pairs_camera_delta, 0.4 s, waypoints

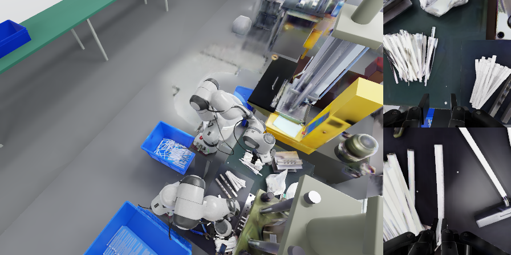R 251 716 1253, 26 51 82, 11 -86 50, 7. L 454 239 1322, 3 51 86, -51 75 -42, 33. Camera 1555, 0 -50 -87

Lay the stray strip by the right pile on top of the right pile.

R: position x=+7 y=+4 z=-8 rotation rx=-8.4 ry=+0.4 rz=-2.3 grip=-7 | L: position x=+0 y=+0 z=+0 grip=-1
